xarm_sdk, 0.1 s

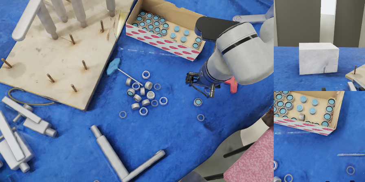R 288 -285 86, 14 -20 -97, -82 -57 0, 38. L 425 333 203, 93 -25 -27, -25 -97 4, 63. Camera 216 35 742, 26 -26 -93, -71 -70 0
right.set_servo_cartesian([288.0, -284.6, 85.5, -179.7, -14.3, -55.7])
right.set_gripper_position(509)
left.set_servo_cartesian([424.8, 333.3, 203.3, 171.6, -74.3, -6.5])
left.set_gripper_position(850)

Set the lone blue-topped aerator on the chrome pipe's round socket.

right.set_servo_cartesian([276.8, -277.3, 80.0, -180.0, -14.7, -54.2])
right.set_gripper_position(516)
